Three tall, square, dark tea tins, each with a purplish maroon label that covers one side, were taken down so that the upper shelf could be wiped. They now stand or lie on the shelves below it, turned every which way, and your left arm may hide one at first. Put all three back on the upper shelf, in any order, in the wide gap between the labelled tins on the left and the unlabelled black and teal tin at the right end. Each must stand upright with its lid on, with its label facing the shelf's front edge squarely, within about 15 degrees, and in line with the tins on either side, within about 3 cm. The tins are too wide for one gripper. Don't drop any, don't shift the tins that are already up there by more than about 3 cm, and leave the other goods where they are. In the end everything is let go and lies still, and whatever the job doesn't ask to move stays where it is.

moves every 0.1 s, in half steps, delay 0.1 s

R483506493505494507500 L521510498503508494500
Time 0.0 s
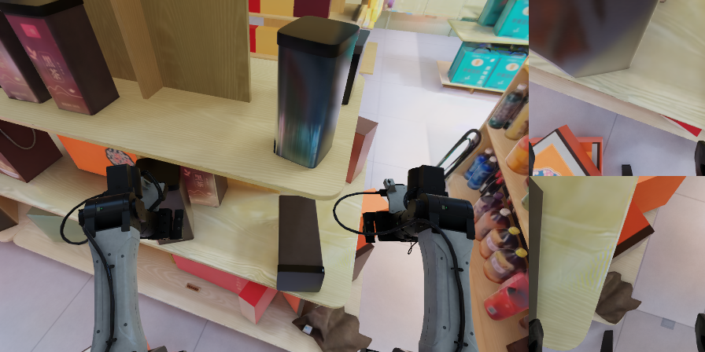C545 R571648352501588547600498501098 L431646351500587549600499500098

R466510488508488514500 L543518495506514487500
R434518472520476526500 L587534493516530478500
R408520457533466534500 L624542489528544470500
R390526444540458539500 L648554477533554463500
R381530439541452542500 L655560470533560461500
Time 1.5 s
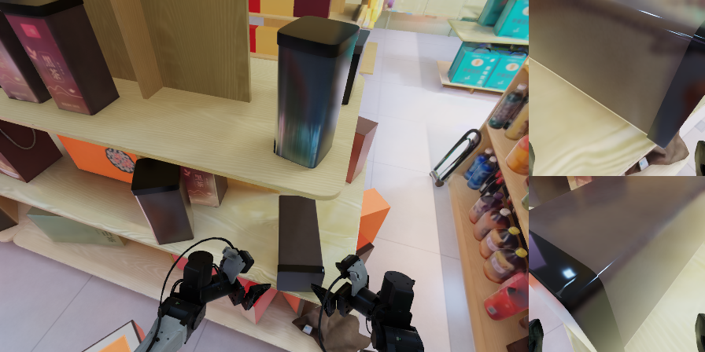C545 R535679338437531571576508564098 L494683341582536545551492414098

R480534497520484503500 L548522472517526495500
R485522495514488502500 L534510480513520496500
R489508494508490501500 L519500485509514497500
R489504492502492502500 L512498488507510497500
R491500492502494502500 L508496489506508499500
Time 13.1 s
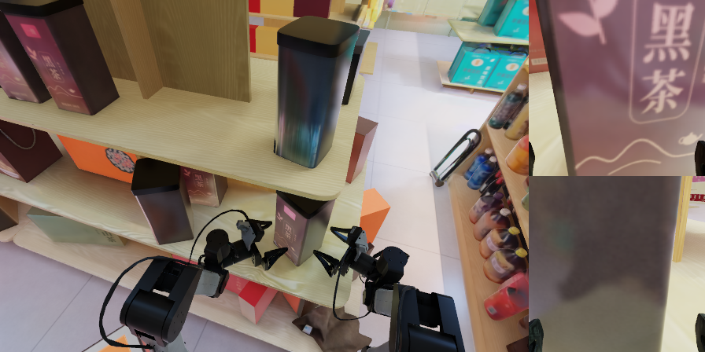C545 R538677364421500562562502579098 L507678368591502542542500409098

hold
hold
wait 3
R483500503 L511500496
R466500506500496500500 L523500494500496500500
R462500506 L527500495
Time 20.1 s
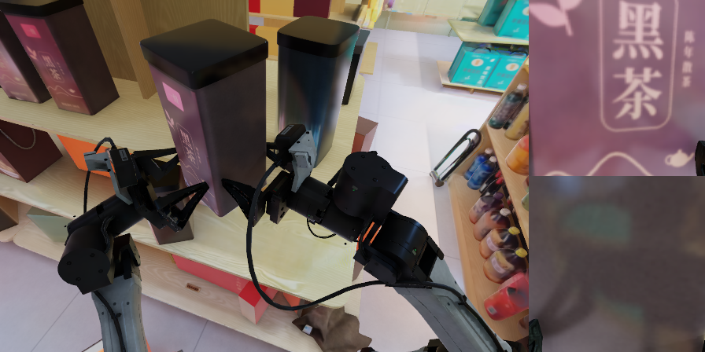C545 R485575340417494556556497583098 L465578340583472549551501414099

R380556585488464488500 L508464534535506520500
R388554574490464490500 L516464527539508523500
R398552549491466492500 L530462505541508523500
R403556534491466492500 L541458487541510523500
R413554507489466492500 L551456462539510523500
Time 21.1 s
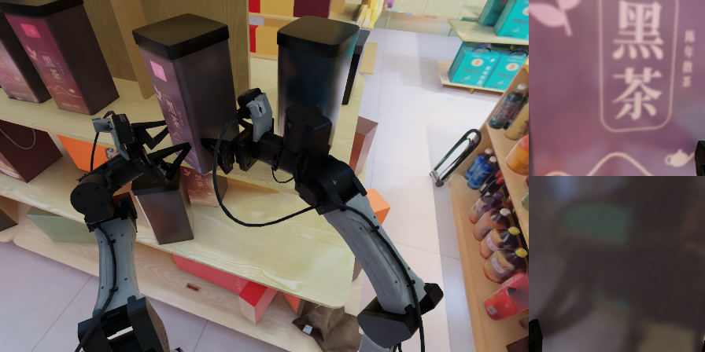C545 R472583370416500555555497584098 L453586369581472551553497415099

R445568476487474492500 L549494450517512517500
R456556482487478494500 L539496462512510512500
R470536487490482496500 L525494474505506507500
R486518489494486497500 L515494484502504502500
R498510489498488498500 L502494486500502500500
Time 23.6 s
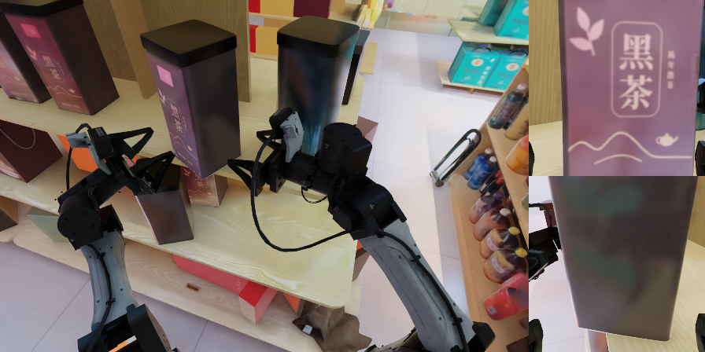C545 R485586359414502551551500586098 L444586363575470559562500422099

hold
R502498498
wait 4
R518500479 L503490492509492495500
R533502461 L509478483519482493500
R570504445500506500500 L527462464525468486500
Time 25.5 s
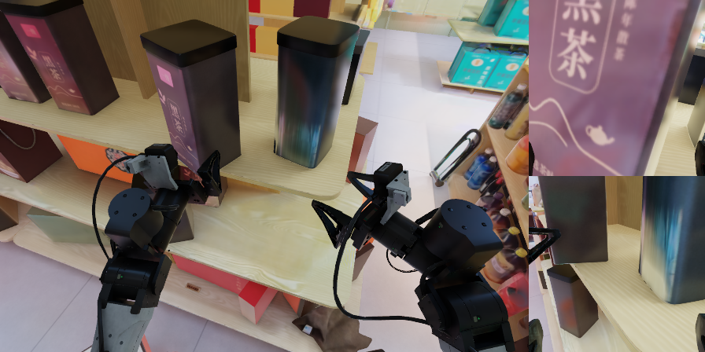C545 R525591337433498574574499567098 L461590358520487597596482478099

R500510512 L482492509470426533500
R500508512 L492496509475442528500
R500508512 L500488502486460522500
R500506512 L495482507496476511500
R500506512 L484464511506486501500
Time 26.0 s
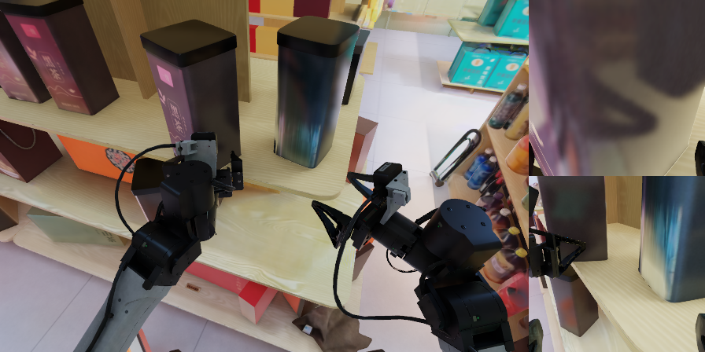C545 R525591337433499574574499567098 L466595363492510599600505508099

R500506510 L487464518509492497500
R501502504 L494470525507498495500
L498472524509500495500
L498470522509500493500
L490470535509496495500
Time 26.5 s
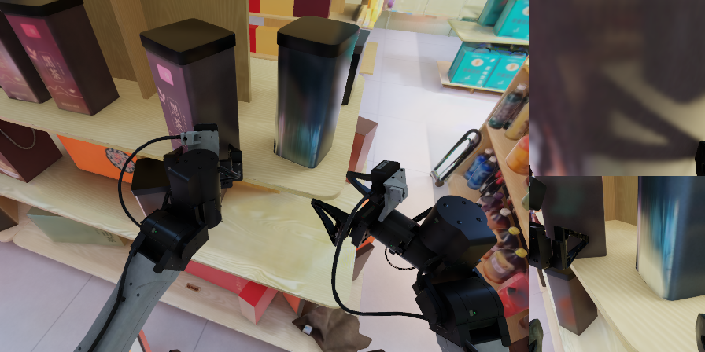C545 R525592339433500574574500567098 L464595368486510599599506513099

L484470548509494495500
L463472563509488495500
L448474566509486495500
L436474566511484496500
L430476565511484498500
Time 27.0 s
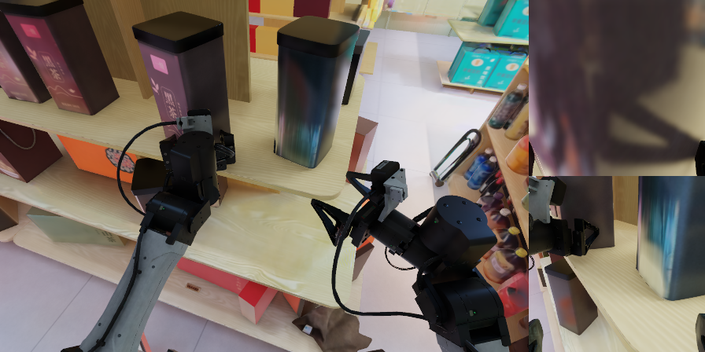C545 R525592339433500574574500567098 L455594381477509597597505523099

L425474560510484500500
L423474558510484500500
L420474553510484500500
L418474551510486500500
L416472548510490500500
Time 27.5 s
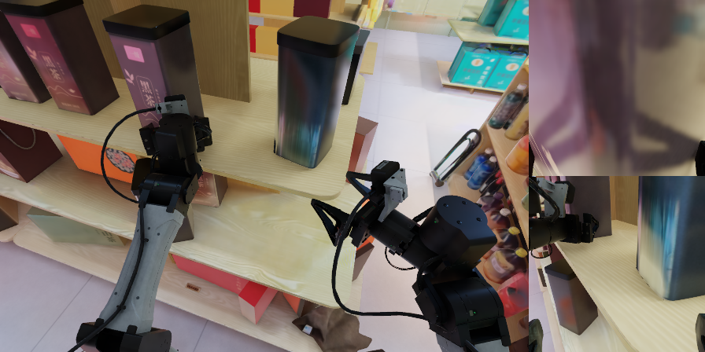C545 R525592339433500574574500567098 L438595394464507593593504536099

L415472546512494500500
L415472542512502500500
L416472540512508502500
L418472538514512502500
L424472540514514502500
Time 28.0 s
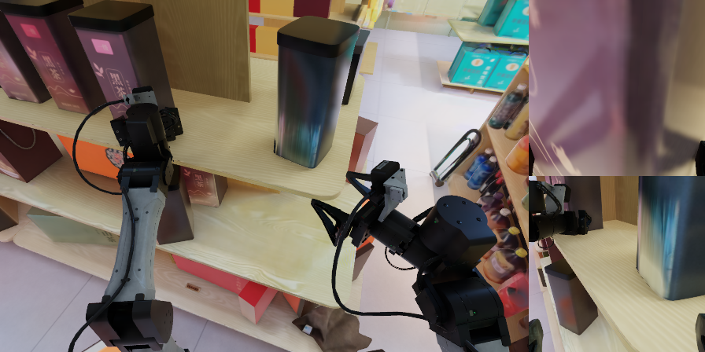C545 R525592339433500574574500567098 L419595402460505591592503540099

L439474536512516502500
L452474532511516504500
L471474525511514504500
L482474519511512504500
L496474511510508502500
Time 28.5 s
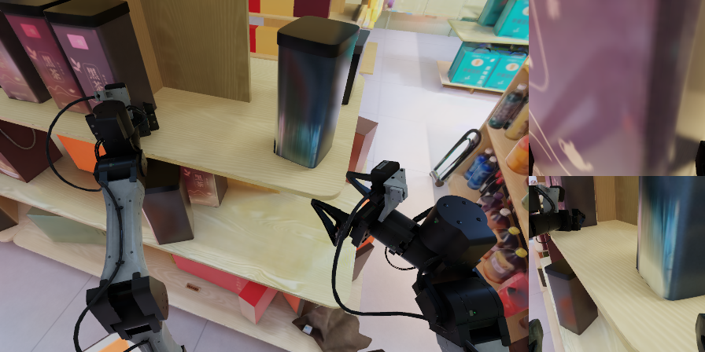C545 R525592339433500574574500567098 L405595408464502593593502536099

L501474506510506502500
L506474503510504502500
L506474503508504501500
L506474503508504501500
L504472503510504502500
L506476501508504501500
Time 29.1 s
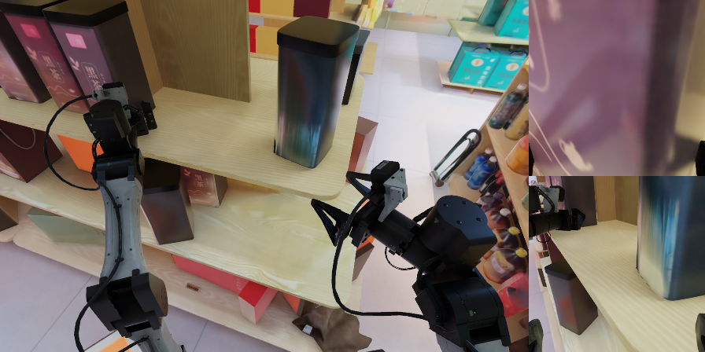C545 R525592339433500574574500567098 L404595409465502594594502535099

L506480499506504501500
L507482497
L504492499
hold
hold
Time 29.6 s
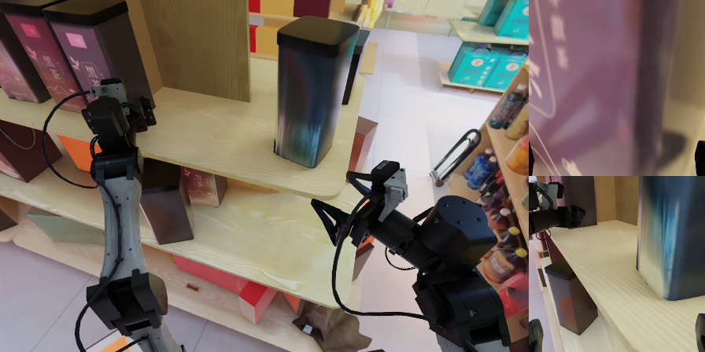C545 R525592339433500574574500567098 L405592409467498594594502533099

L500504500
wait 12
R515516509500510498500 L507504483
R529532517501522494500 L512506464
R542566526500532490500 L515498450503506496500
R552592538498540486500 L515472440512512492500
R542612540497534483500 L502462421516516489500
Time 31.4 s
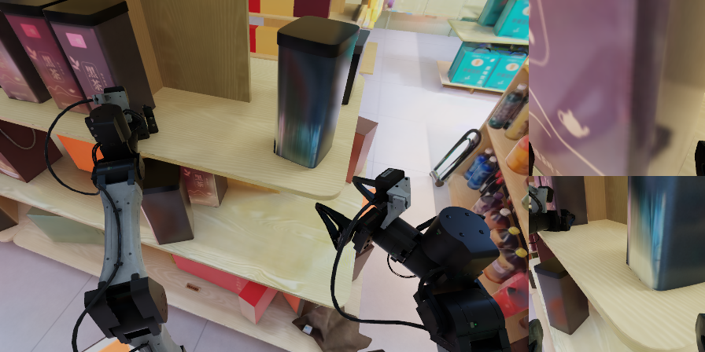C545 R529598339441500580580497559098 L406596406469501595595501531099

R527614533495526483500 L492470409517516487500
R498610524497510481500 L481492409514516488500
R474602520500498480500 L482504418512514488500
R437608522500482478500 L480524428508514489500
R411614523501470474500 L481534434506514491500
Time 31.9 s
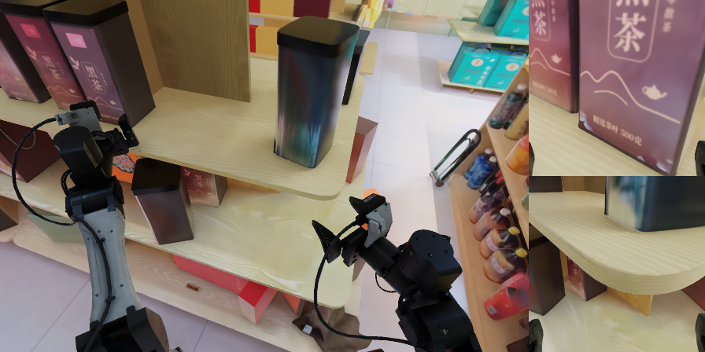C545 R529615342444505583582491556098 L399595390473495596596493527099

R396616526496468475500 L475550433505514493500
R393614532494468475500 L470562430505514495500
R383616540490472478500 L475574445503514496500
R376620545487472481500 L482582464498514500500
R371620551483476483500 L492598490496518501500
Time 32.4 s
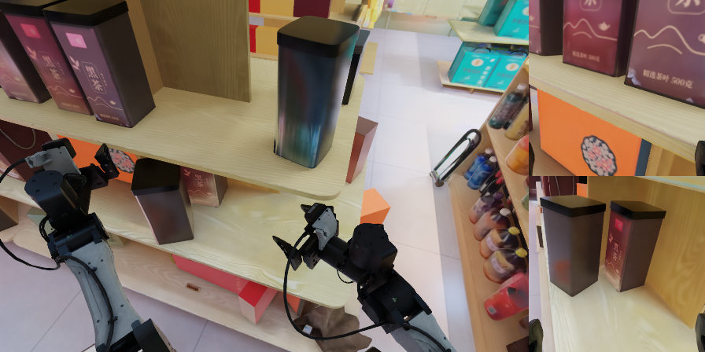C545 R503633348425512565563483576098 L388609376476492597597489523099

R373622555480478484500 L491610503493518503500
R372618557480480488500 L494622513491520505500
R375602555483482493500 L492634521489520504500
R373588555484482497500 L494646525487518504500
R371574555487482502500 L498646524487518506500
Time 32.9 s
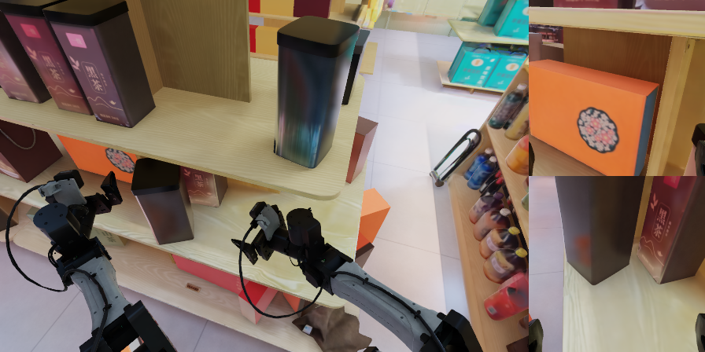C545 R476657363419527552551489585098 L385632378487493599599492513099

R369574552487482504500 L500642520489518506500
R368580548489482506500 L503640519488518508500
R370584544488482508500 L505642515487516506500
R373586541490484508500 L510642514489516506500
R391576534492486509500 L512636510491514507500
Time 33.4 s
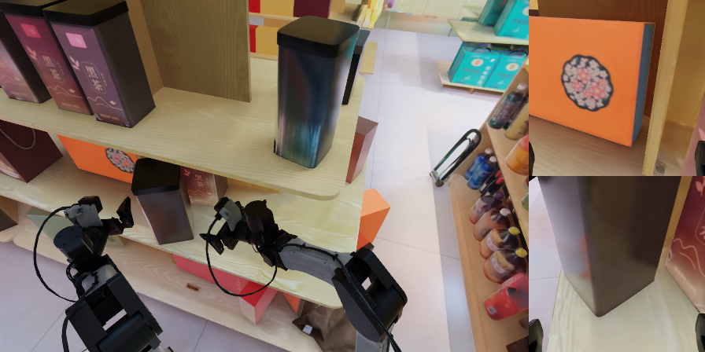C545 R453672376414526544544495590098 L385657382497497600600496503099

R404568524494488509500 L513636508489514504500
R431546512497490508500 L515616507489512504500
R449534503497492506500 L517598505493510505500
R467518494497494504500 L516566503497508506500
R475512490499494504500 L516550503495506503500
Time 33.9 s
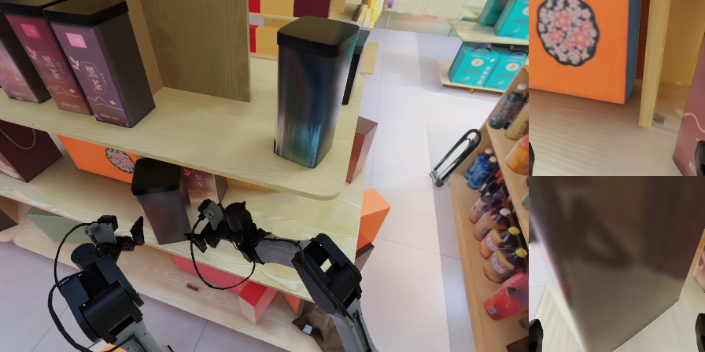C545 R439683383411523539540499591098 L387680383505501600600499495099

R482510487 L514530502
R484514487 L510516502
R484516487 L510512502
R484516487 L510512502
R488514490 L510512502
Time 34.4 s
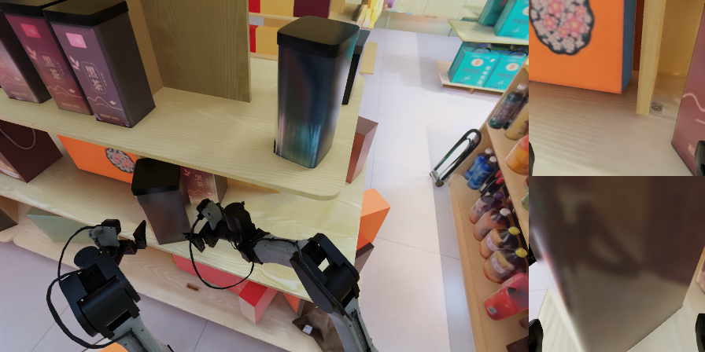C545 R438683382410522539539499592098 L388682383506502600600499494099

R491506492 L508512501
L506512501
L504508501
L504504501
hold
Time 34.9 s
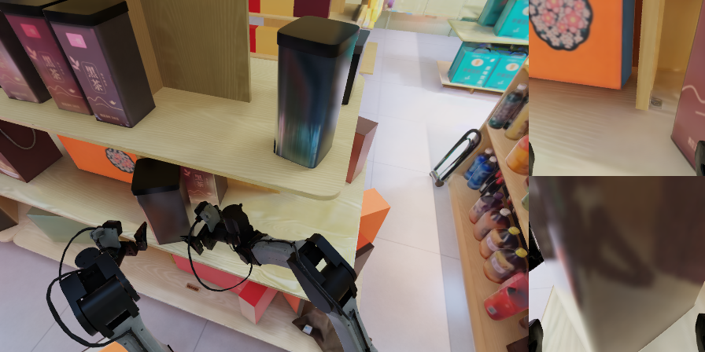C545 R437684381410522537538500592098 L388684383506503600600499494099

hold
hold
R484502499500504498500 L514500511500504498500
R470502499500506498500 L527500521500506498500
R457500478498498500500 L545500520500514498500
R456502462498490500500 L554500516500518498500
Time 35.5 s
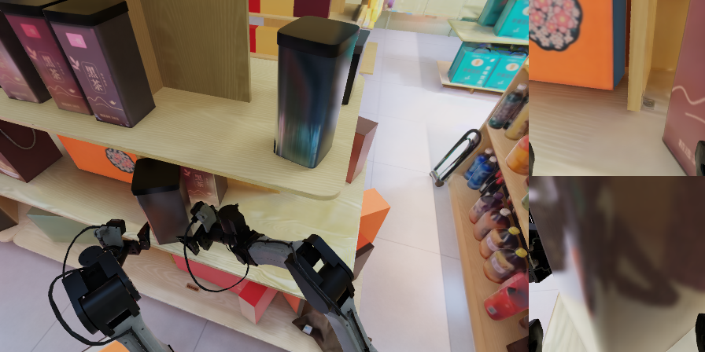C545 R433683380409521536537500593098 L392684385510503599600500490099

R453492433500476502500 L572498508500530498500
R437480398501460506500 L599498505498544498500
R460482402502454502500 L599500501498536498500
R482484405502450500500 L598500497496528499500
R524480399505432497500 L626500488492524499500
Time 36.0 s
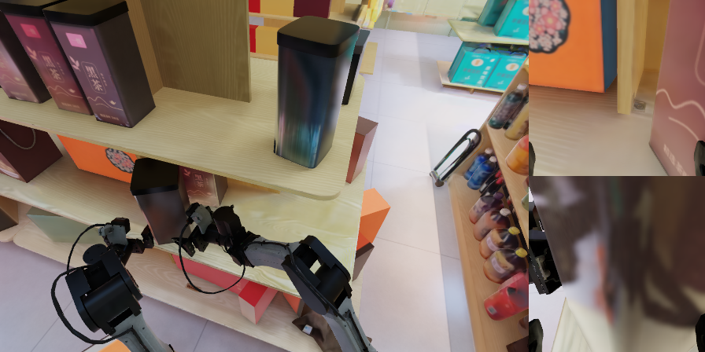C545 R431683379409521535536500593098 L394684385510503600600500490098

R561476393505418493500 L656496479490526500500
R590466392509412493500 L675492472490528500500
R598456395514408498500 L678486466490526500500
R599456398515410507500 L673482465492526501500
R596454401518414515500 L664476468496522501500
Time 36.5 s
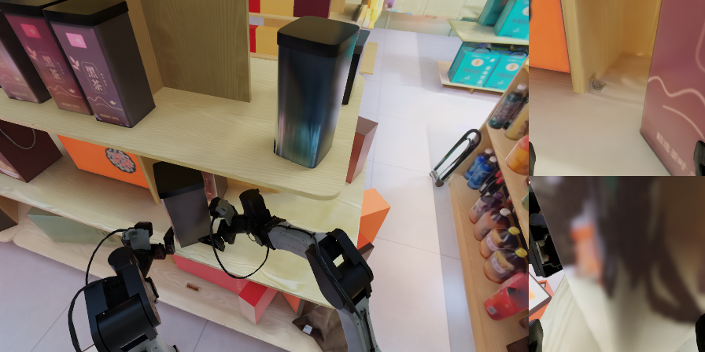C545 R454683378406534508509501600098 L415686378506514599600497494097

R592454415516422523500 L659474471500522502500
R588452426517432529500 L655474472500520500500
R584452436518444536500 L651472472500520498500
R578454447521452540500 L645470471501520496500
R573458454521462542500 L639466470503518494500
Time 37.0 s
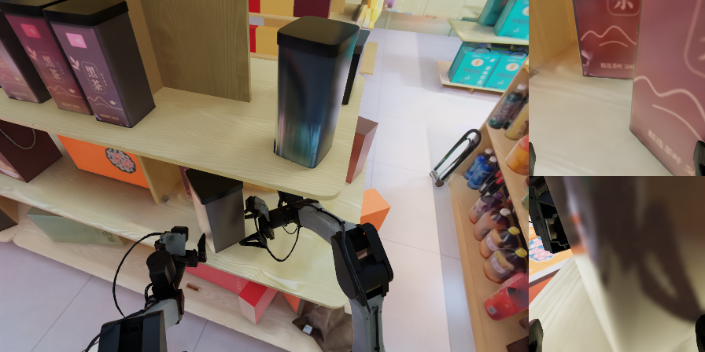C545 R479684375407535488489505599098 L439686373509520598600501490097

R567464465527470543500 L633462469503516492500
R559472466523478541500 L623460469506514491500
R551482466520484534500 L611458469506514489500
R528486466517488529500 L586462474504512489500
R510490465512490522500 L566464481504510489500
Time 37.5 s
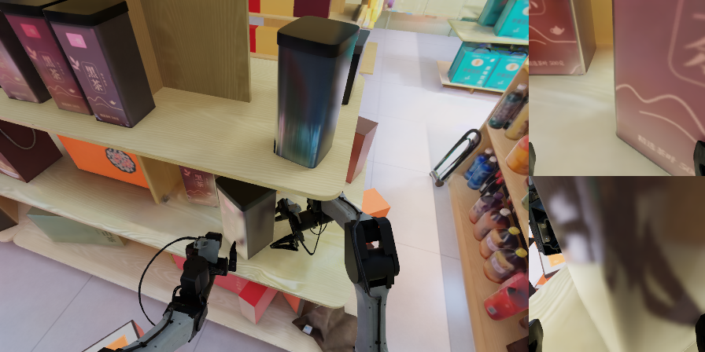C545 R499684372405527481482506598098 L462685366516524596598503482097

R504490478509494516500 L532476491503504492500
R508492491505498509500 L509488497501498496500
R506490511505500509500 L483490493
R512490526503502509500 L464492488501496496500
R510490522495510503500 L479490490503508494500
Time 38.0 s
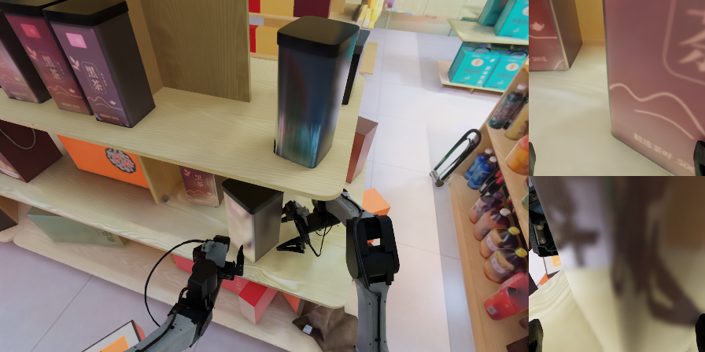C545 R502684372405523480480503598098 L466685363517525595598503481097

R509494506486516498500 L501494494503520492500
R510490490477524494500 L519496497504534490500
R512476476471530491500 L522494500506542489500
R513468474473534491500 L523494498506546491500
R513476472471538493500 L525496494506550491500
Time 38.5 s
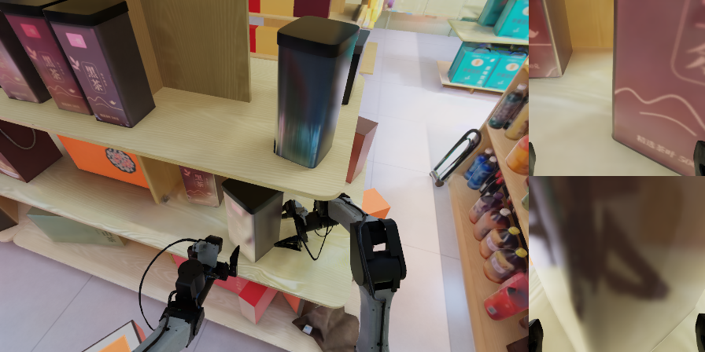C545 R502684376403524492490495599098 L464684364531521593595498469097

R513490472468542494500 L526490492508552491500
R513500472466546496500 L526488490510554492500
R514504476467552502500 L528480491510556492500
R512504478470554507500 L528472493512558490500
R510508475469558517500 L526458501516558491500
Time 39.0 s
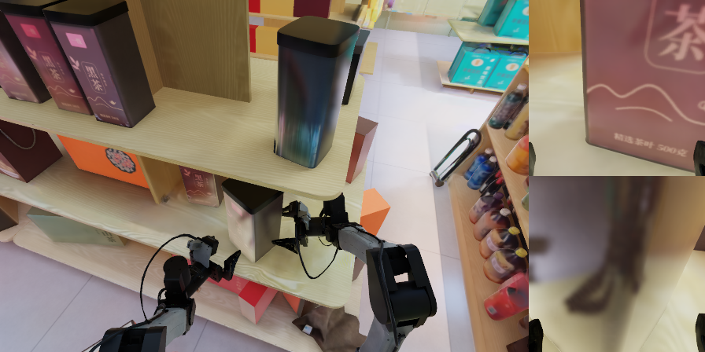C545 R503679375404520521519489598098 L468685364560514579580493440097

R510510477472560523500 L524454504518560491500
R510510477472556530500 L519458507517556493500
R514510480476552532500 L515464509515550495500
R515508482481540527500 L508468512513536496500
R515508484486530520500 L500472514511524498500
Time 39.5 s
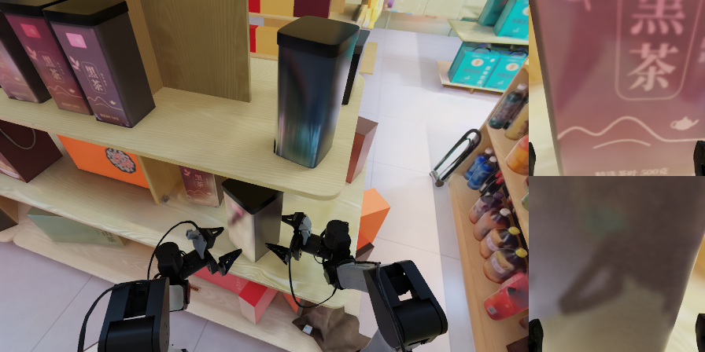C545 R501676370411502545545494589098 L472681367582504557557498418097

R516510493488520510500 L494476511506512499500
R515514497489514504500 L490478510
R513514496492512501500 L490480510
R511514494494510501500 L488480512
R511514494494508499500 L487480514
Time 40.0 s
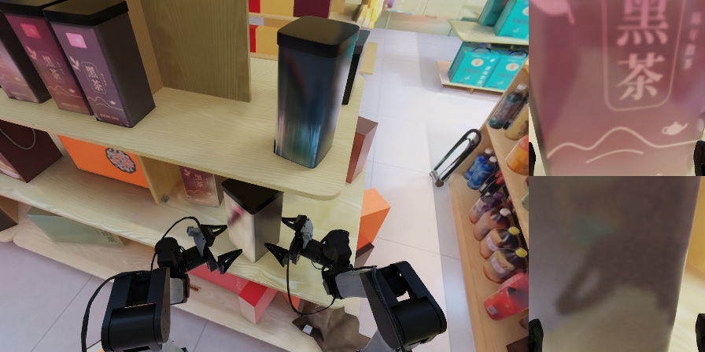C545 R502675370413499550550499587098 L473680367586503551551499414097

R511514494494508499500 L487480514
R509508495496506499500 L490484510
R507500497 L495490505
R504498499 L498492502
L498494502
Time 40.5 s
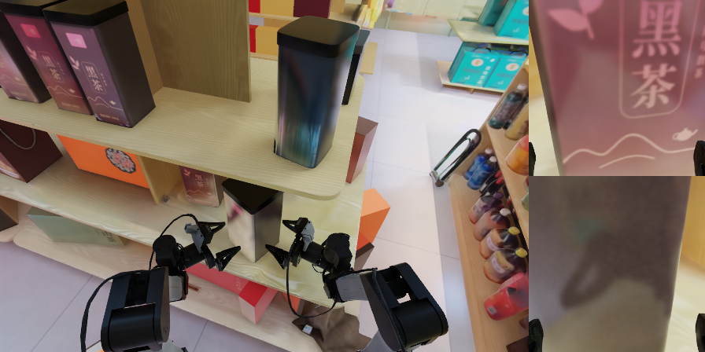C545 R503677370415501553553501585098 L471678369585502552552499415097

L498494500
L500494500
L500496498
hold
hold
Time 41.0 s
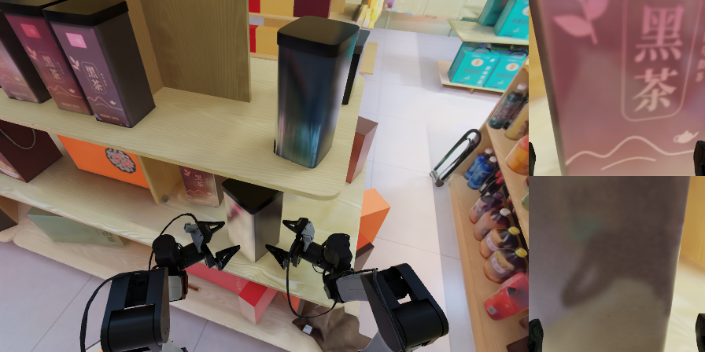C545 R503677370415501553553501585098 L471678369585502552552500415097

hold
R488500500500504500500 L513500506500506500500
R477498502500510500500 L524500512500510500500
R471498503500510500500 L530502511498510500500
R475500506500508500500 L535514506494508499500
R484500507500506500500 L528518501492504499500
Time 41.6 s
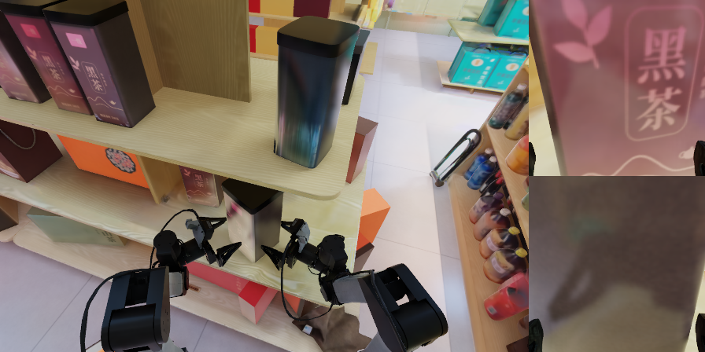C545 R500677369416501555555501584098 L473675370587501550550502413097

R488500508 L522518504494502499500
R480498499502496500500 L525518496494506499500
R468496488502488500500 L535518488494512499500
R454494472502478500500 L548518472494522499500
R441492457502468500500 L558518457494532499500
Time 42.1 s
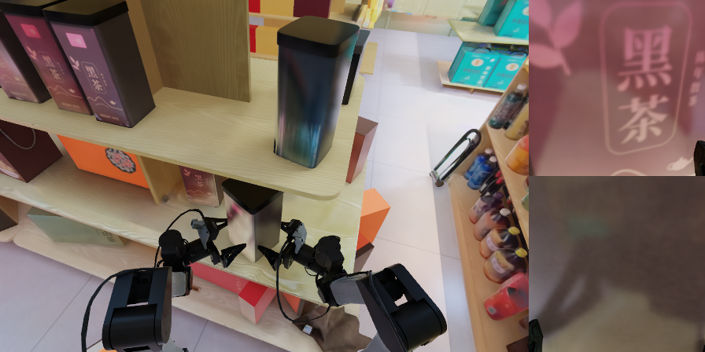C545 R498677369417501556556501583098 L476676370588501548548501412098

R439484455506466501500 L561514454496534499500
R439476457510466504500 L561510452500536502500
R438444459515466505500 L559484455506536501500
R438416461521466506500 L560458458512536502500
R438404459519466505500 L559448455510536502500
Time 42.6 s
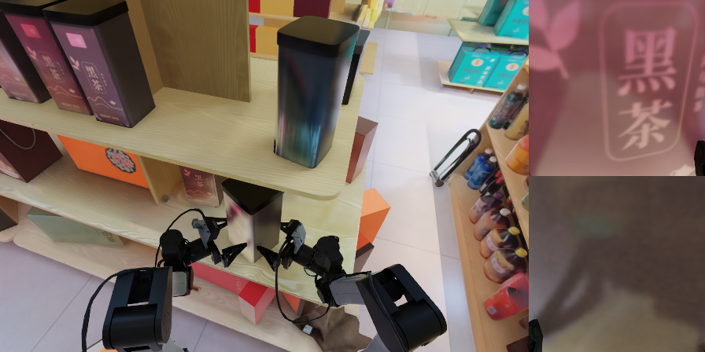C545 R497677369417503556556502583098 L477675370588501548548500412098

R439398457521464508500 L559438453512534502500
R439406457523464508500 L559446453514534502500
R439420457523464508500 L559462453514534502500
R439434457521464506500 L559476453512534502500
R439440457521464506500 L559480453512534502500
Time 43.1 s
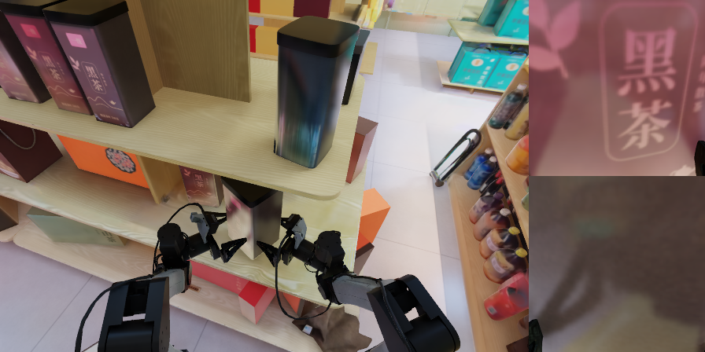C545 R497672369417502556556502583098 L477670370588501548548500412098

R439438457521464506500 L559480453512534502500
R439440457521464506500 L559480453512534502500
R439440457521464506500 L559480453512534502500
R439440457521464506500 L559480453512534502500
R445448454518472503500 L556492447506532501500
R450458451516480503500 L551502440502528500500
R459446422516484503500 L549492407500530500500
R466440395516488503500 L546486378500530500500
R474432372517492505500 L546480354504530499500
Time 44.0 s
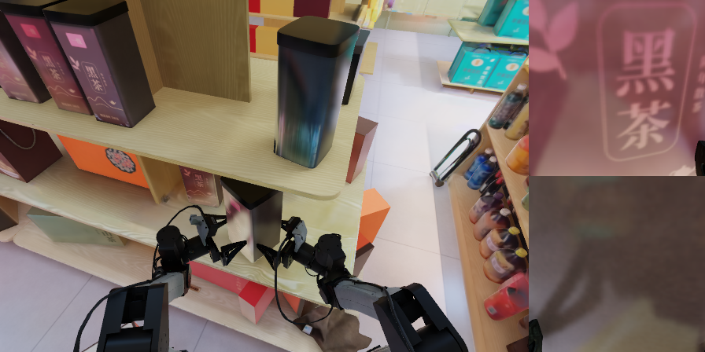C545 R498671362419504558558503581098 L477669364588502547547497412099

R481432365519494507500 L543478345507530497500
R489446368517496507500 L541490347503528496500
R493454375515496509500 L540498353501526496500
R498462386513496508500 L538504366501524494500
R500468394511498506500 L534506376499522494500
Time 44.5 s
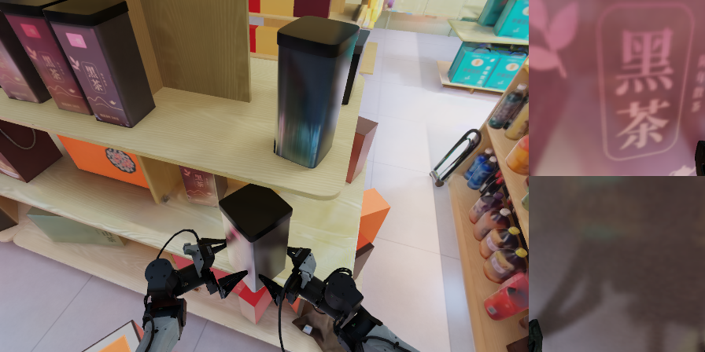C545 R500665337421500562562500579098 L480664339590497544544501410099

R498454408511498508500 L531504392495520491500
R498436416512496510500 L527498405497520491500
R493432434511496508500 L524476423501518492500
R489432445510494504500 L522456433505518493500
R483414456508494499500 L517432448502518490500
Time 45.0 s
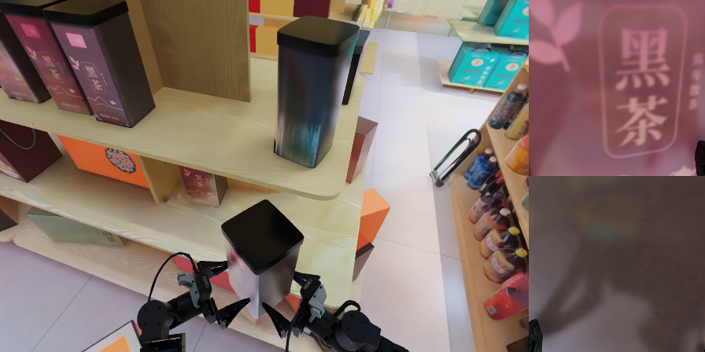C545 R502661321423497563563501577098 L481659324590490542543503410099

R476400461509494497500 L515410458500520490500
R469372470509490497500 L514372466502520490500
R460358475509488495500 L511350473502518490500
R449356481507482493500 L506344477504514490500
R438362483508478491500 L502342476505512493500
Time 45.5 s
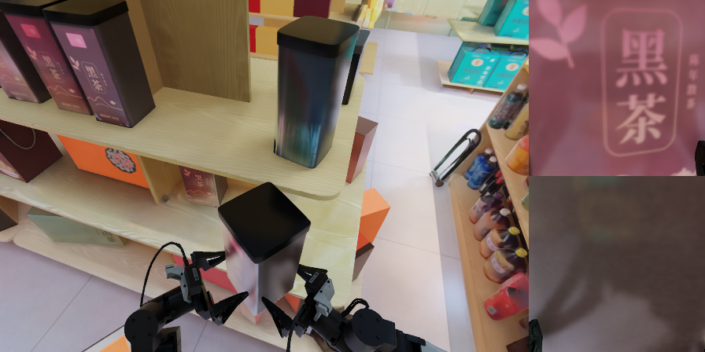C545 R502641319425497566566501575098 L481639322590482539540503409099

R427368487506474491500 L499344473505510495500
R419374488506470489500 L499344473507508495500
R410382490506466489500 L497348471507506497500
R402388493504464489500 L497348469509504497500
R395394498504460489500 L496350465510500500500
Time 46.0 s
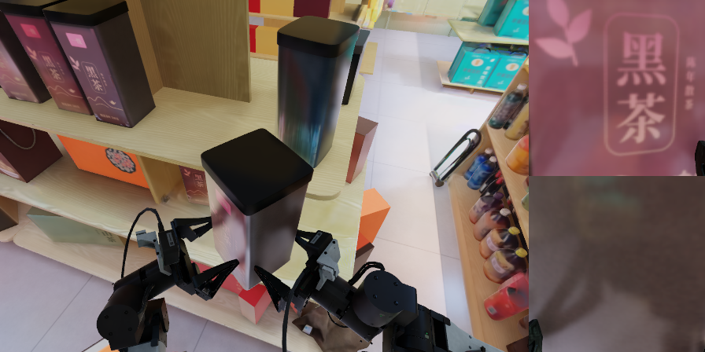C545 R498607321423495563563501578098 L477605323587474542544503410099

R388400503502458488500 L496352465512498500500
R385420506500456488500 L498372467514498502500
R386438513500458488500 L501390470515498505500
R387466521498460487500 L503416480515502507500
R385482529496462487500 L504432489517504509500
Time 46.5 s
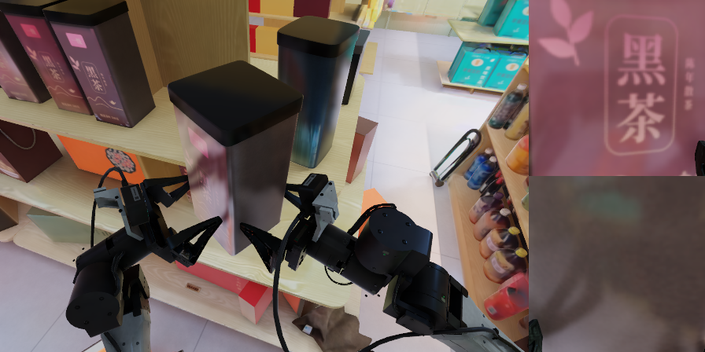C545 R492584326418494557557500582098 L471581326583471548551504414099

R379496556496462487500 L497448518519506509500
R373502577494462487500 L493454541522506512500
R369516597494462487500 L491468565522508514500
R370526603496462487500 L493478574526508517500
R376536596498464489500 L500488571527510517500
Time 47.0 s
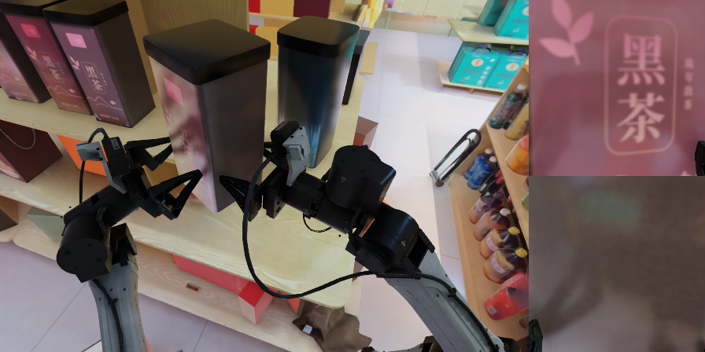C545 R482578346417498555555500583098 L461576347581469550553501415099

R384538585497464491500 L509492565529510517500
R396534561499464494500 L523490543527512517500
R401536546501466494500 L536488525529512517500
R414538517501468494500 L549488498527514517500
R421540500499468494500 L555490485524514514500
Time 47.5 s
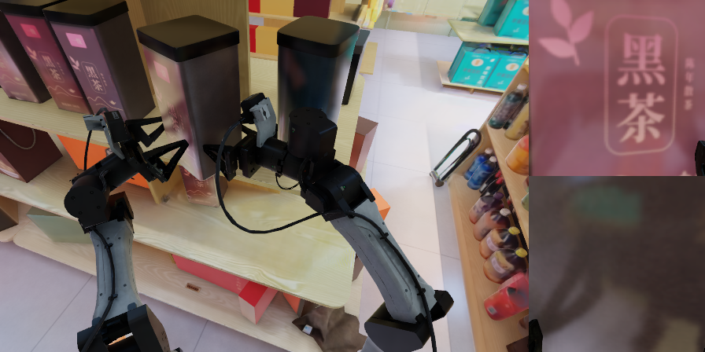C545 R473583367416503554554502584098 L452581367580470552554498416099

R428538481501468496500 L561490466526514515500
R432536472503468496500 L563492454526516517500
R434548472501470496500 L562506458522516516500
R437562479497472493500 L558522468513516517500
R445556488495478493500 L546530480504514513500
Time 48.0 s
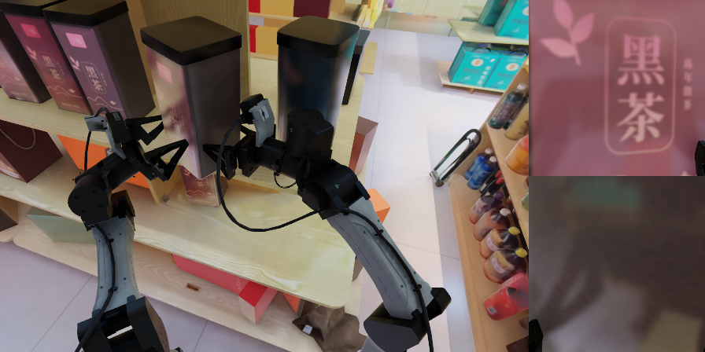C545 R472585368415501553553501585098 L452583368580469551554501416099

R457546492493480493500 L537526486502512511500
R473528491495484495500 L526516488501510506500
R489514494496488497500 L515514497500506502500
R501508494498490498500 L502514500498504502500
R513504496498492500500 L491514505496504499500
